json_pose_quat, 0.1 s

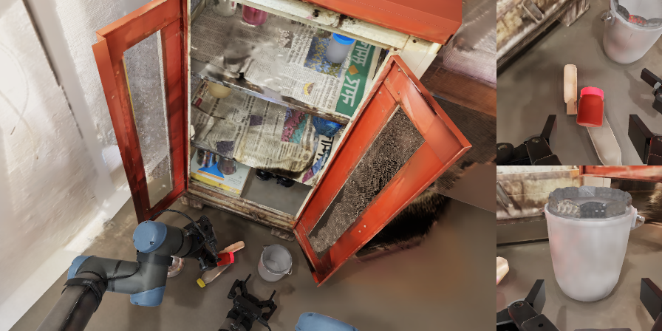R 393 -81 61, 93 -23 -29, -23 -97 1, 87. L 410 97 149, 37 -45 -81, -76 -66 2, 66. Camera 13 10 1254, 55 7 -83, 31 -94 13
{"right": {"position": [0.393, -0.081, 0.061], "rotation": [0.075, 0.797, -0.091, 0.593], "gripper": 0.087}, "left": {"position": [0.410, 0.097, 0.149], "rotation": [0.137, 0.866, -0.392, 0.277], "gripper": 0.066}}

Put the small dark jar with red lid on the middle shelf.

{"right": {"position": [0.379, -0.077, 0.102], "rotation": [0.069, 0.823, -0.096, 0.556], "gripper": 0.088}, "left": {"position": [0.425, 0.080, 0.129], "rotation": [0.157, 0.833, -0.441, 0.295], "gripper": 0.065}}
